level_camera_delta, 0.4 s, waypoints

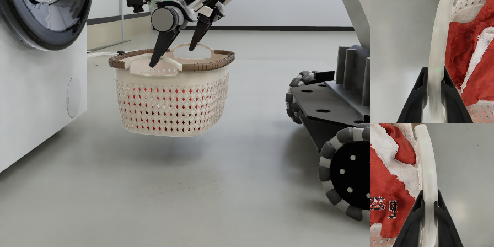R 16 105 1160, -42 90 12, 26 -1 97, 10. L -59 105 874, -42 90 12, 26 0 97, 10. Camera 329, 0 25 97, 100 0 0

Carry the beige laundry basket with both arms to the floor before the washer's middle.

R495495496499500500490 L493496496500501501490
